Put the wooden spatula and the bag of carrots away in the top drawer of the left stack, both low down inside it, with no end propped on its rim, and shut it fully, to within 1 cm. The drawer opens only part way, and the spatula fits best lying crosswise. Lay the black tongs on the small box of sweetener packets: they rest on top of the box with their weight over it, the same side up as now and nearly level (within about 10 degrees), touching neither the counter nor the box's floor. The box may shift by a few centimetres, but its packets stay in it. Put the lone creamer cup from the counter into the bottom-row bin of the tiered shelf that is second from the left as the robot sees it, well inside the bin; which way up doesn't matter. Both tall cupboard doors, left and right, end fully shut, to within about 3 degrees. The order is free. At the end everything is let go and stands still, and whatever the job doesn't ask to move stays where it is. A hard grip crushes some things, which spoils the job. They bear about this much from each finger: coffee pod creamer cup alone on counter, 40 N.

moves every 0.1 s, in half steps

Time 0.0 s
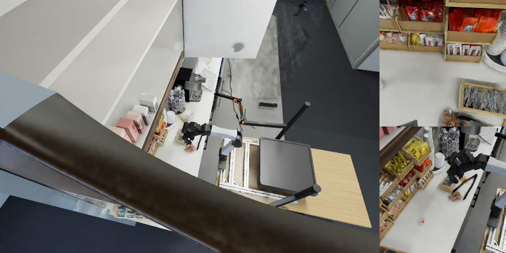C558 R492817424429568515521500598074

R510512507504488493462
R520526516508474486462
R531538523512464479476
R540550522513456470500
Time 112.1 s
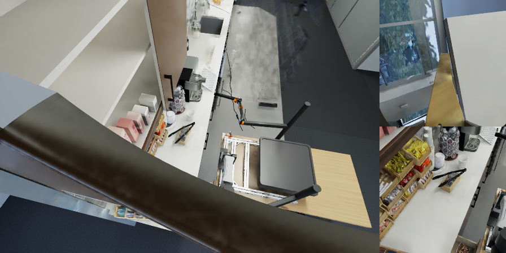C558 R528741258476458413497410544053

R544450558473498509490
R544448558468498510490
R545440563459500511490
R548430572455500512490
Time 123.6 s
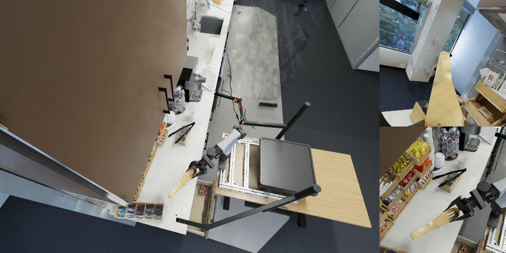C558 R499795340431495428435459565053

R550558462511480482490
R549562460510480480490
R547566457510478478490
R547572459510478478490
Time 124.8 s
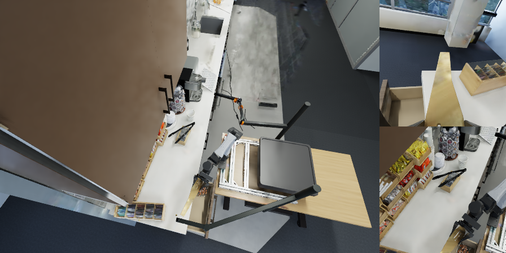C558 R511830326451535420413478544053

R544554454503478482490
R540538463501480488490
R540538463501482488490
R541536460501480488490
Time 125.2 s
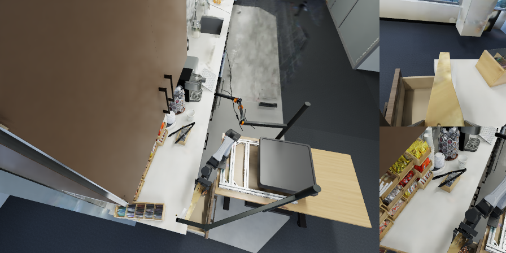C558 R515841323460546421408486538053

R543548452502478484490
R535532458499480487490
R530528459496482491490
R527522456493484494490
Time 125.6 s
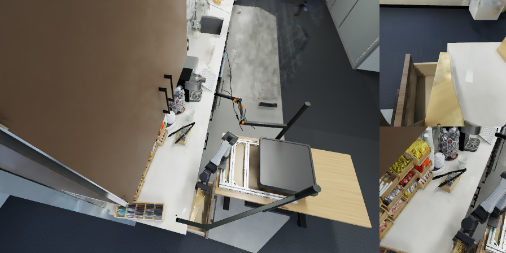C558 R520854320471557423405495532053

R527532449493482494490
R520518452490484497490
R513518454487486502490
R507518452484488506490
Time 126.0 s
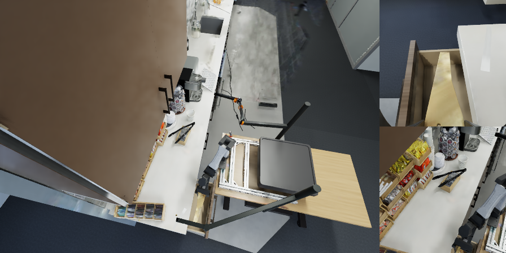C558 R522865318478564426404501529053

R508532450484488506490
R511526460484488506490
R510532465486490506490
R504532464483490510490
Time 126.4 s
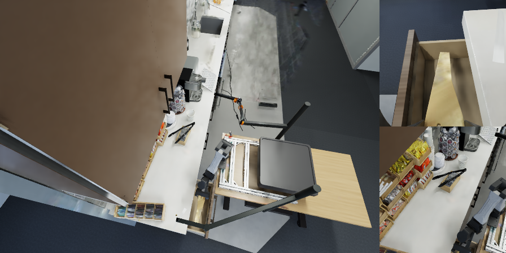C558 R523877317481566427404503528053

R499540458482490512490
R502526463482490512490
R503526461482490513490
R498524456479490515490
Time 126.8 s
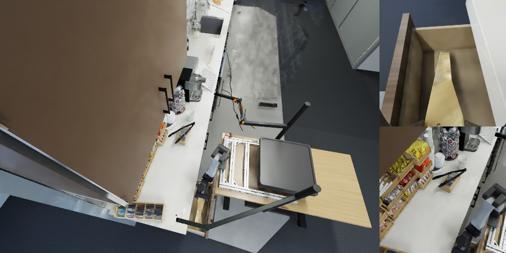C558 R524889317482568429404504528053

R497538453481490515490
R498524462482492513490
R498524464482492513490
R495526465481492515490
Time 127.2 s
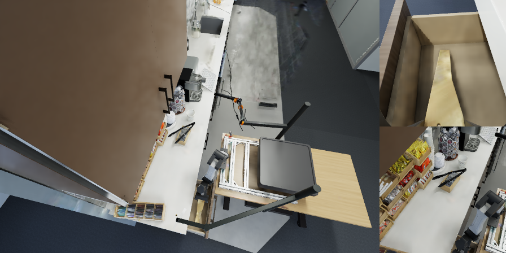C558 R524900315482567428404504527053

R498542470484492512490
R503534476488492511490
R502526480489492509490
R499512475486492513490
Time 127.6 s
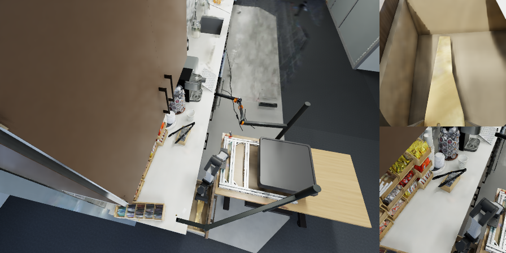C558 R524910316482567428404504527053

R497510474486492513490
R498508477487492511490
R498502477487492511490
R496496476487492511490
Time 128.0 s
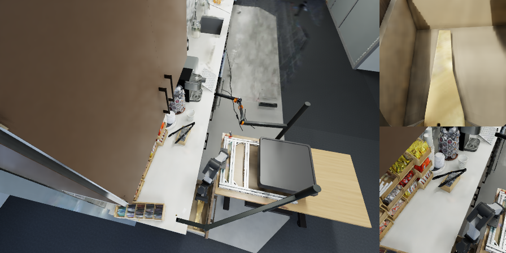C558 R524915317482566427404503527053

R498494479489492509490
R499498481491492508490
R504502487492492506490
R507506490494492507490
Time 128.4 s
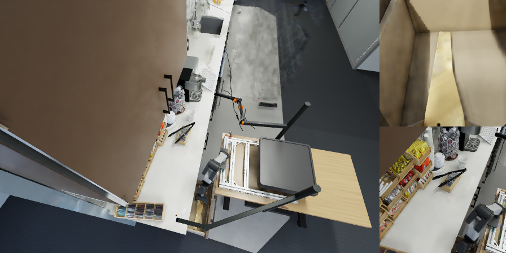C558 R523916315480563425404502527053

R510506494496492505490
R511504497499492504490
R511502497499492502490
R511500497499492502490
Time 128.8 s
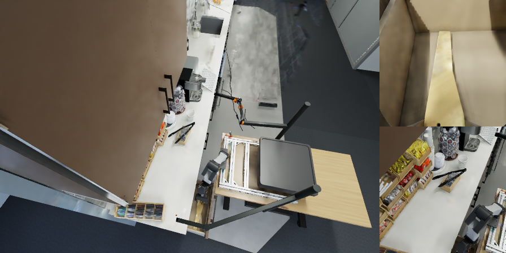C558 R523917315480562424404501526053

R511498497499492504490
R511498497499492504490
R509496496499494502490
R507496498
